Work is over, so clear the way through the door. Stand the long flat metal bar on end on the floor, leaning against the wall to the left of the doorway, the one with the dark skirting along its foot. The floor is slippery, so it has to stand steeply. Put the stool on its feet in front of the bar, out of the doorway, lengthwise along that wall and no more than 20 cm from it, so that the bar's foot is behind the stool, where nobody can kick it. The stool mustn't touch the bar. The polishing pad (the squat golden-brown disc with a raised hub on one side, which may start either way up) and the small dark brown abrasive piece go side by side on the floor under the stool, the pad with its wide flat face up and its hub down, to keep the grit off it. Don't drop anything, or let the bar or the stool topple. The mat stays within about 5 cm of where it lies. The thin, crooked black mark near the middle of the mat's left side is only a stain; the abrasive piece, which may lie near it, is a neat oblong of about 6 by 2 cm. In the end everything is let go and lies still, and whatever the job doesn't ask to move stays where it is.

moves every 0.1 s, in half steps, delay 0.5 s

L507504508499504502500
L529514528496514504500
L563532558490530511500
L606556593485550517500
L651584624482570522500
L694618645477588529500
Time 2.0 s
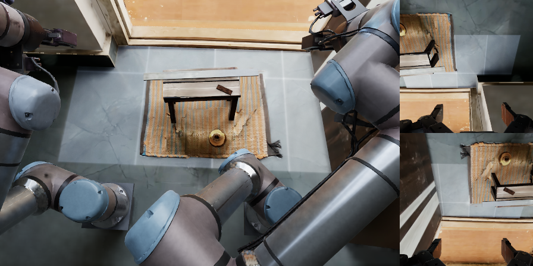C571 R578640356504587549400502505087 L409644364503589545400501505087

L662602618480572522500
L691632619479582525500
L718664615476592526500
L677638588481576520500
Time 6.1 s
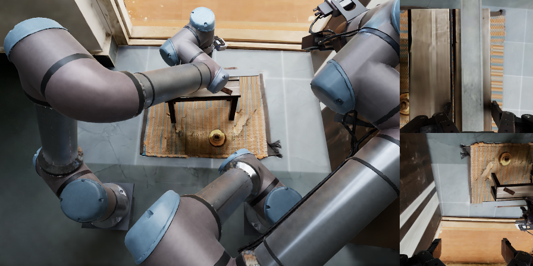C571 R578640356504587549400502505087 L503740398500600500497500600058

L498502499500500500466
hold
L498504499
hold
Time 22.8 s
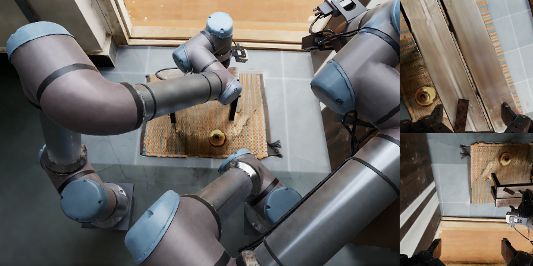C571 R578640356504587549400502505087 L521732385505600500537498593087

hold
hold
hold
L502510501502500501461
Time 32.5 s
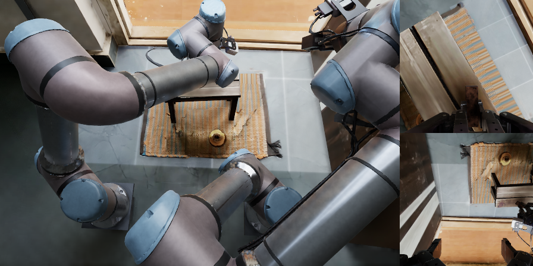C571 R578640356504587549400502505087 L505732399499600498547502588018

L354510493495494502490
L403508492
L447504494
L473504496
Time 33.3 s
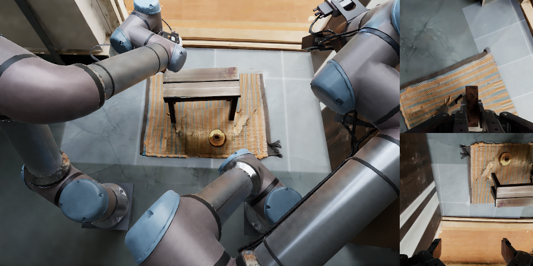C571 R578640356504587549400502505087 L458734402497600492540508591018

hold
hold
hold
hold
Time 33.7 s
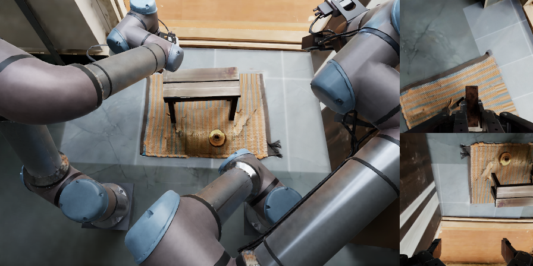C571 R578640356504587549400502505087 L456734402497600492540509591018

hold
L486508506501498498490
L444526528501494498490
L380556552504486497490
L303592574504480497490
L325582565504482497490
L262606565504476497490
L317582545504482497490
L253606538505476498490
L309582526504482500490
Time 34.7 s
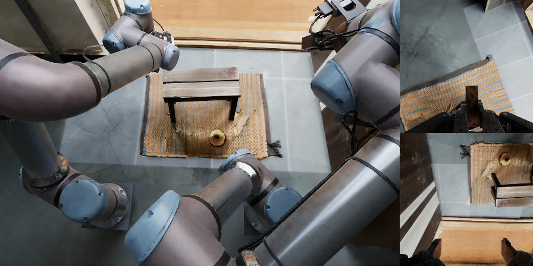C571 R578640356504587549400502505087 L450737405498600493538508592018

L244608512505476498490
L300584503504482500490
L245608483504478500490
L304584481504482500490
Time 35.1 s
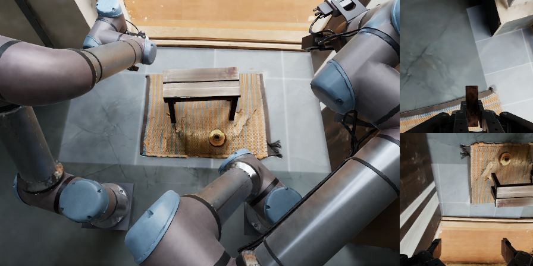C571 R578640356504587549400502505087 L425748413500600494530506595018

L264602459504478500490
L250608437506478501490
L299588445504482500490
L311584435504482502490
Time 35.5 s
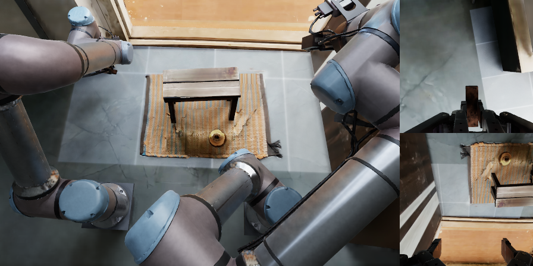C571 R578640356504587549400502505087 L398759415500600496521504598018

L354566443502486501490
L400546459502490501490
L437530473502494501490
L466516488
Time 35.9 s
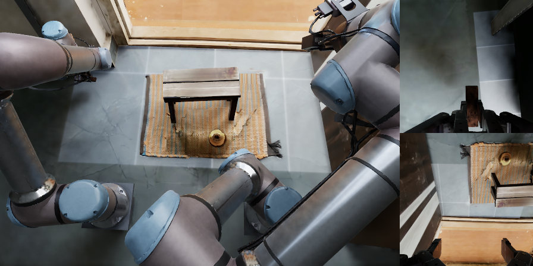C571 R578640356504587549400502505087 L371771411501600498513502599018

L483508494
L493506496
L496504498
L498504499
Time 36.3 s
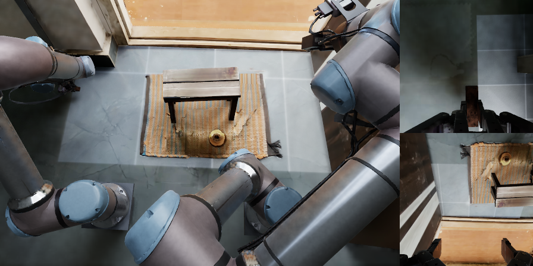C571 R578640356504587549400502505087 L352779404500600500506500600018

L501504498
hold
hold
hold
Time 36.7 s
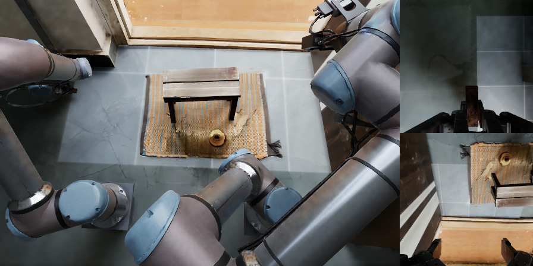C571 R578640356504587549400502505087 L349780403500600500506500600018

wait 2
L501522507
L502556519
L501572525
L501562525
L500544518
L501524512
L500512509
L500504504
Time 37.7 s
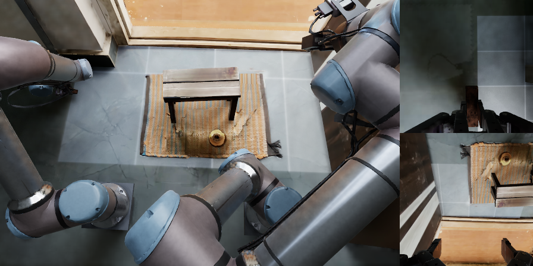C571 R578640356504587549400502505087 L349783403500600500505500600018

hold
hold
hold
hold
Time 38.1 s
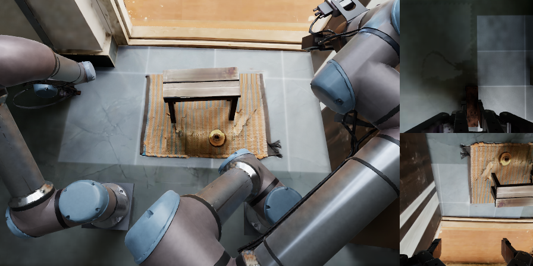C571 R578640356504587549400502505087 L349790405500600500505500600018

hold
L502498496
L502496496
L502498496
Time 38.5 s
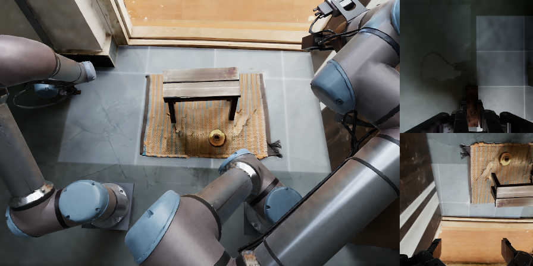C571 R578640356504587549400502505087 L349790406500600501505499600018

L502498496
L502498496
L502498496498500499540
L502498496498500499540
L502496496498500499540
L502496496498500499540
L502484496498500499540
L501468498500500500540
L501456498500500500536
L500446500502500501529
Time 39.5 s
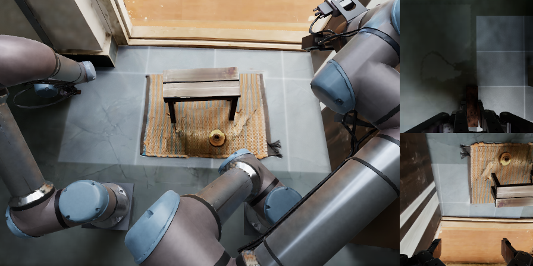C571 R578640356504587549400502505087 L349790406500600500505500600019

L499442497500500500529
L499444497500500500522
L499454497500500500507
L499466497
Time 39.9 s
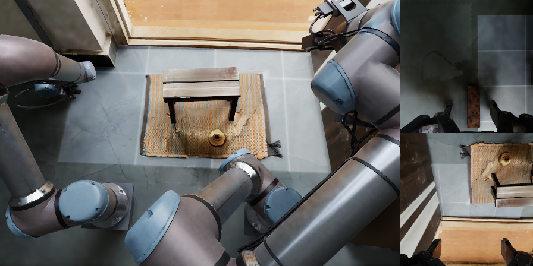C571 R578640356504587549400502505087 L349790406500600499505501600058

L499476497
L499482497
L499486497
L499488497
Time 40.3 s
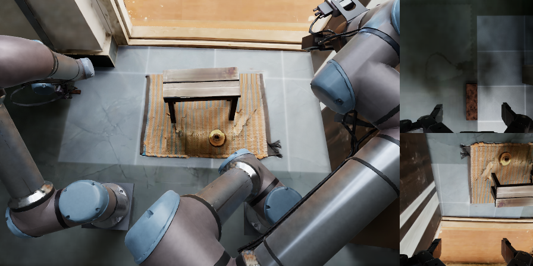C571 R578640356504587549400502505087 L349785406500600500505500600087

L499492497
L499496497
hold
hold
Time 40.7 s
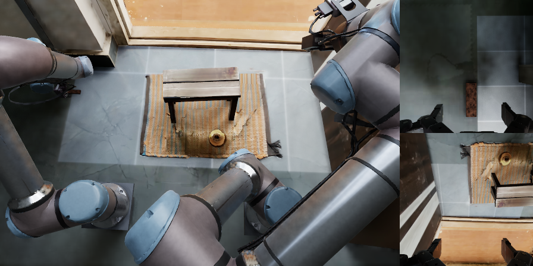C571 R578640356504587549400502505087 L349782406500600500505500600087

hold
hold
hold
hold
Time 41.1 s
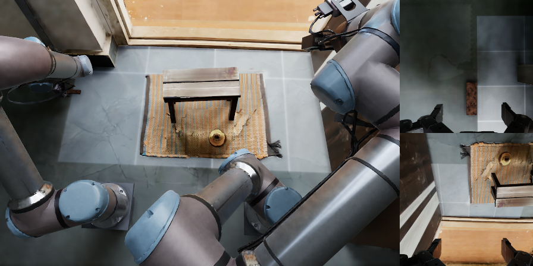C571 R578640356504587549400502505087 L349781406500600500505500600087

hold
hold
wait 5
R500508504498496499500
R502530514496488496500
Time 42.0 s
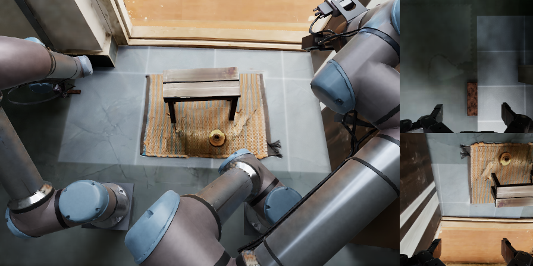C571 R578640356504587549400502505087 L349781406500600500505500600087

R502564532490474488500
R498608550483458480500
R486654569478440473500
R469700581473422464500
R442740585468406457500
R446696565475424465500
R421720555472414462500
R396740540469404458500
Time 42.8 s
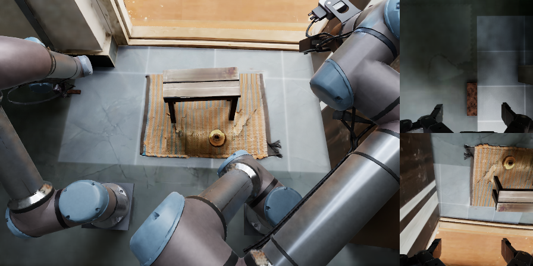C571 R579647360503589546400506495087 L349781406500600500505500600087

R412694525475422465500
R386720508473410460500
R370734483471400454500
R393688478478418463500
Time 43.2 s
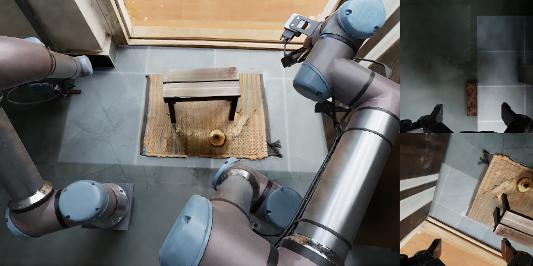C571 R574671369503593536409518462087 L349781406500600500505500600087

R378702453476408459500
R375700427475402456500
R371704400473394451500
R400658413479416461500
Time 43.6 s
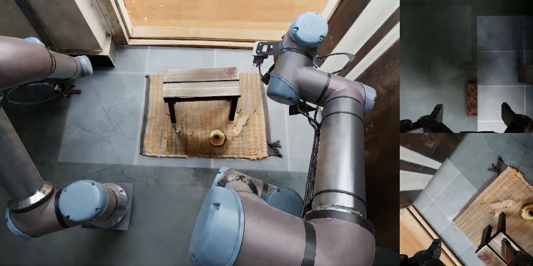C571 R563697373507596527432524431087 L349781406500600500505500600087

R409644399479416461500
R424624393483422462500
R433610391483424462500
R446592397486432466500
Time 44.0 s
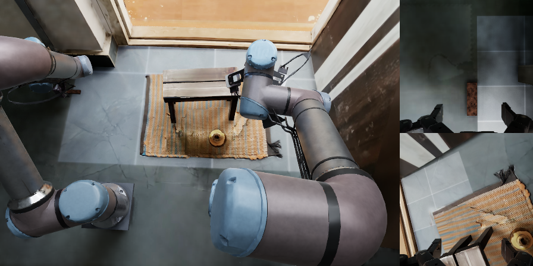C571 R548721369514597521468525408087 L349781406500600500505500600087

R462566419488448474500
R478542445493466483500
R487524467495480491500
R495512482498490495500
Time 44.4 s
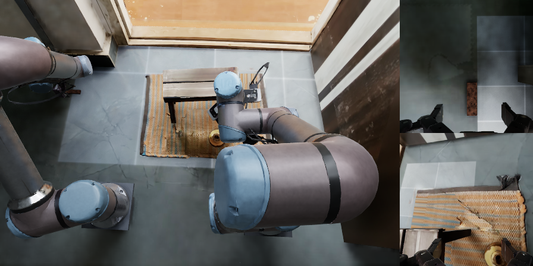C571 R536740357523595520507518402087 L349781406500600500505500600087

R498506490499494497500
R498504495
hold
hold
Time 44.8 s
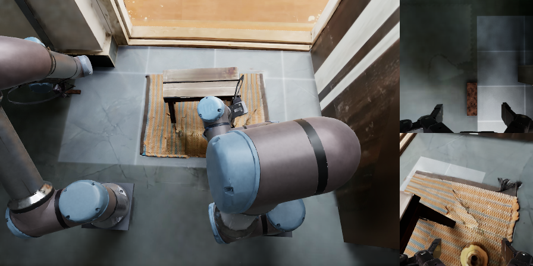C571 R531749347530593521532511406087 L349781406500600500505500600087

hold
hold
R496516500496502504500
R486552502490506515500
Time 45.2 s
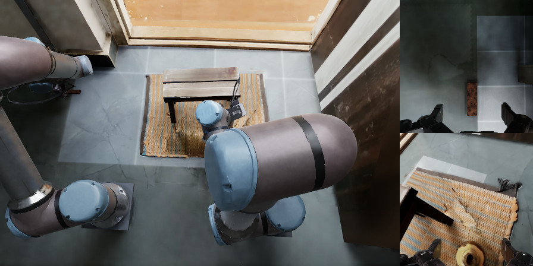C571 R531750346530593521535510407087 L349781406500600500505500600087

R470602503481510529500
R454648502472516542500
R445678499468522551500
R441678493467522553500
R451648491473520545500
R466602492481516533500
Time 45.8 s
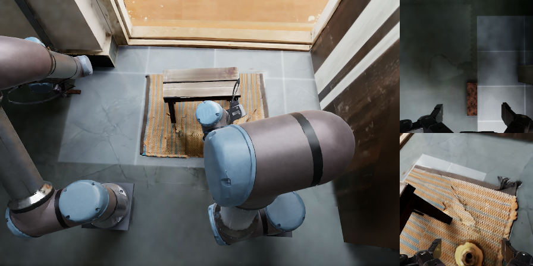C571 R530753345529594520534509407087 L349781406500600500505500600087

R478562496490510520500
R489532499495506511500
R496514500497504505500
R497506501
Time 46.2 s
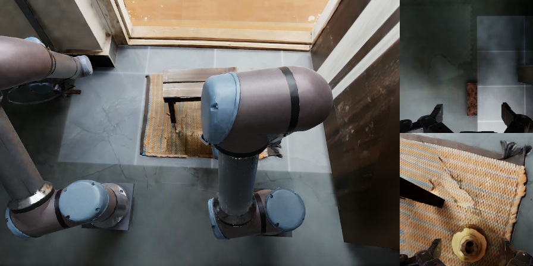C571 R524772345511599506526503404087 L349781406500600500505500600087

hold
hold
hold
R501512503
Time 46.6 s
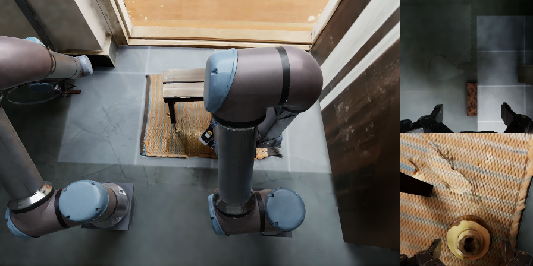C571 R521781344501600500521500402087 L349781406500600500505500600087

R501524503
R498536504
R498542504
R498544504
R498544504
R496542503
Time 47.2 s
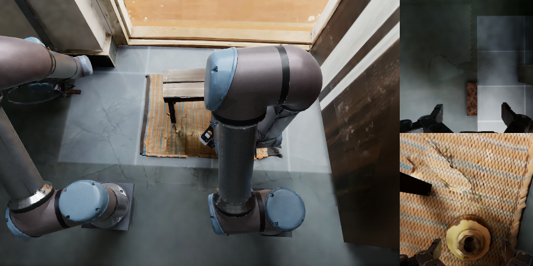C571 R520782344500600499521499402087 L349781406500600500505500600087

R496534503
R499522502502500501460
R499514502502500501460
R499506502502500501460
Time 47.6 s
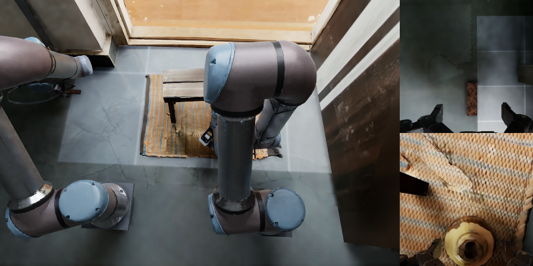C571 R520787344500600499520499402087 L349781406500600500505500600087

hold
R500502500500500500460
R500500500500498500460
R500500500500498500460
